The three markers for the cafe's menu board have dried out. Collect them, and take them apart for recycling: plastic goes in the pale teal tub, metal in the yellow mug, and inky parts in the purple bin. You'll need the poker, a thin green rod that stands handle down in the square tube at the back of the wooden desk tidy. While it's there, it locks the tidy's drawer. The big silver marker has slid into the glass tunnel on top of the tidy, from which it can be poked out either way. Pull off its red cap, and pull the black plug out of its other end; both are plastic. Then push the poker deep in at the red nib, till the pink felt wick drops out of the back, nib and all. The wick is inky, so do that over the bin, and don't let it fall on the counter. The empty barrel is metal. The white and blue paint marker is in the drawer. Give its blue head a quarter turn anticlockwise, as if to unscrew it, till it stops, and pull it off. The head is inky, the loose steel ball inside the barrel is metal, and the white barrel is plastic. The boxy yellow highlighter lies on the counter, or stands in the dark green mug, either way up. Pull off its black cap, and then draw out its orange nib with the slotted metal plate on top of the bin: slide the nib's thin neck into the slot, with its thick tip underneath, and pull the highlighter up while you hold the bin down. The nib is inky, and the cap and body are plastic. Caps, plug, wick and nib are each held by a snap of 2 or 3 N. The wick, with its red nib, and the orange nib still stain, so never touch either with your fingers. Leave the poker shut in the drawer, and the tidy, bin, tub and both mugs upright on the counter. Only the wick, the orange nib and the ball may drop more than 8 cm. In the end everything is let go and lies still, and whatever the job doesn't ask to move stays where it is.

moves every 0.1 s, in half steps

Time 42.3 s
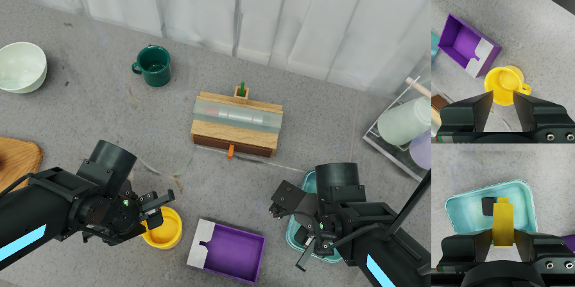C567 R550678281507598521442521421032 L472671278533594499410531469031

R504520497 L503490505
R503522495 L505492505
R503522495 L505492503
R503520495 L505494503
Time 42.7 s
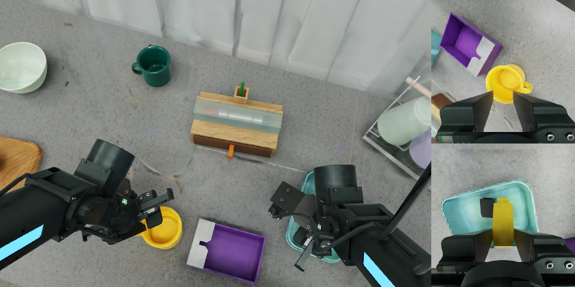C567 R550680281507598521442521421032 L472670278534594500410533470031

R503514495
R503510495
R503508495
R503508495
R503508495
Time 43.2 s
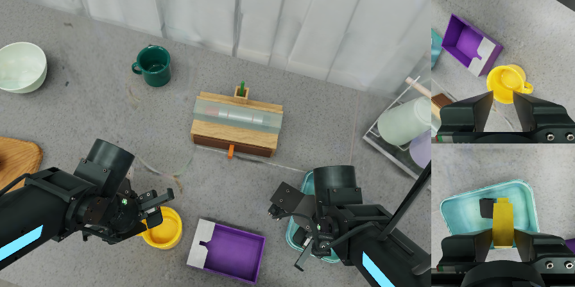C567 R550681282507598521442521421032 L472670278534594500410533470031

R503508495
R503504495
R502502498
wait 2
R500500498500500500514
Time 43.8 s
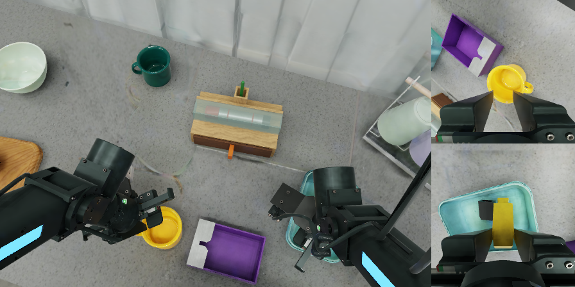C567 R550682281508598520442521421032 L472670279535594501410533470031

R500500498500500500514
R500500500500500500513
hold
hold
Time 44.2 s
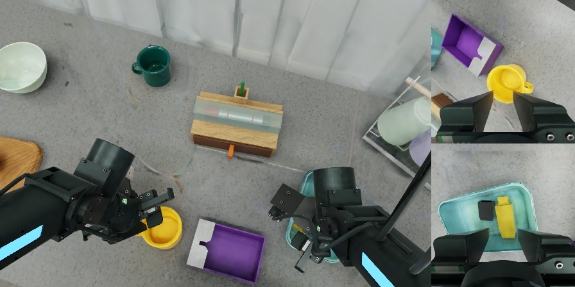C567 R550682281508598520442521421045 L472670279535594501410533470031

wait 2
R498494500
R498488498
R494464501502502502500
R491444504507504503500
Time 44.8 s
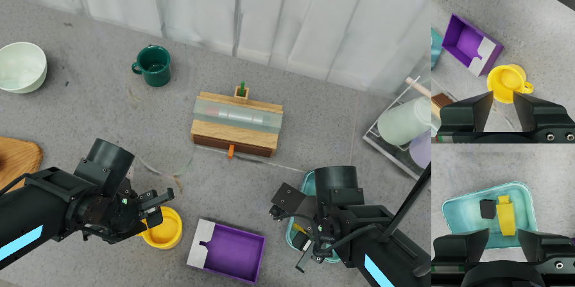C567 R550678281507597521441521422045 L472670279535594501410533470031

R478448523516512509500
R471464539523518514500
R464478552530522516500
R461482559535524519500
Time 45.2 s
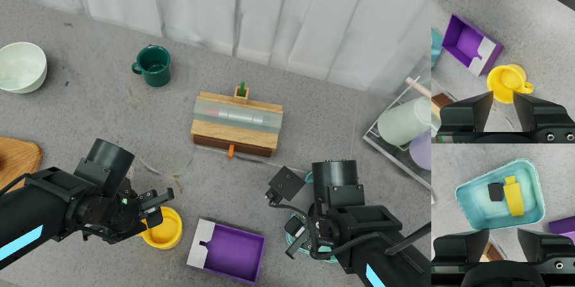C567 R545672288504594535432528432045 L472670279535594501410533470031

R460486563537526519490
R460484565537526521490
R462486565537526519494
R466486562537526519500
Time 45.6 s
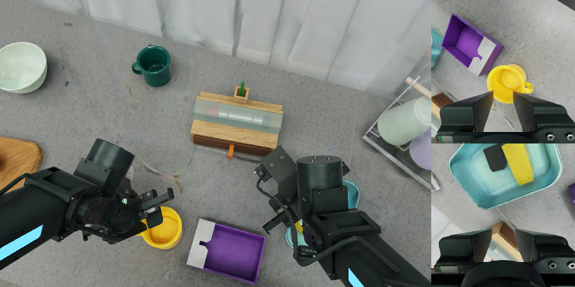C567 R538670299501584554420533450036 L472670279535594501410533470031

R466486564537526519500
R466484564537526519500
R466484564539526519500
R467480566539528519500
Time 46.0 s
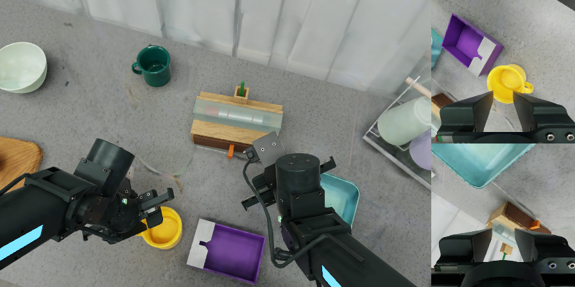C567 R532668310502571571411533469036 L472670279535594501410533470031

R467478568539528521500
R469476566539528521500
R468478564539528521500
R468478564539528519500
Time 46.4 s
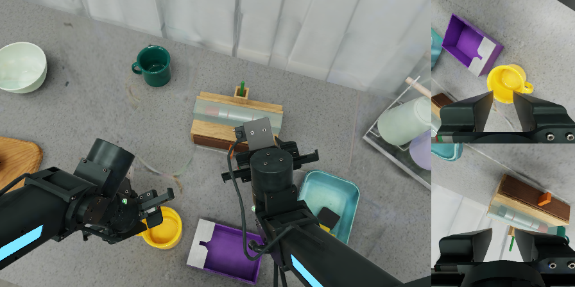C567 R525666322507554584404528491036 L472670279535594501410533470031

R470478563541526518500
R472478561539526519500
R473480557539526519500
R474480552534524517500
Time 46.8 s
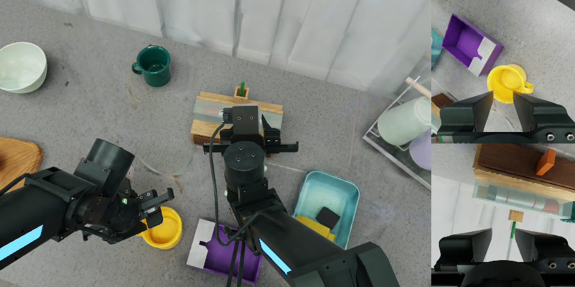C567 R519663334516534593402518510036 L472670279535594501410533470031

R483486534525518513500
R489490527521516512500
R491492526518516510500
R488494523516514509500
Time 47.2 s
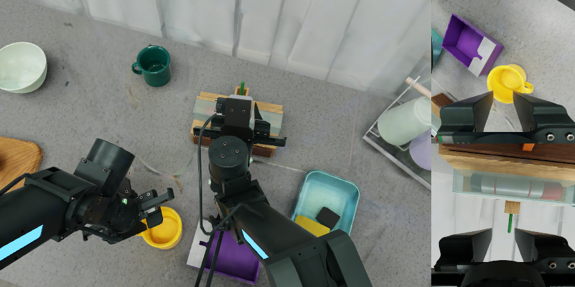C567 R516661340523524594403510521036 L472670279535594501410533470031

R490494518514510507500
R493496514511508506500
R498500509507506505500
R495500507507506505500
